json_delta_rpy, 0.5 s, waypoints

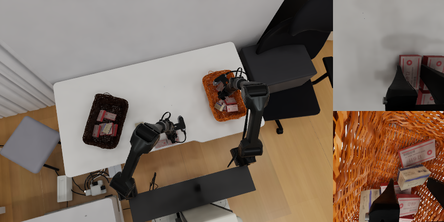R 367 -366 54, 12 -1 -99, 35 -93 6, 66. L 229 -1 19, 3 -19 -98, -100 -1 -3, 38. Camera -56 113 1428, 28 -8 -96, -26 -97 0

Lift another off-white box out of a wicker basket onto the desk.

{"right": {"position": {"x": 1.9, "y": -0.1, "z": -4.0}, "rotation": {"roll": 0.1, "pitch": 0.1, "yaw": 0.2}}, "left": {"position": {"x": -1.8, "y": 2.0, "z": -0.9}, "rotation": {"roll": 0.7, "pitch": 0.8, "yaw": -0.1}, "grip": 0.00}}
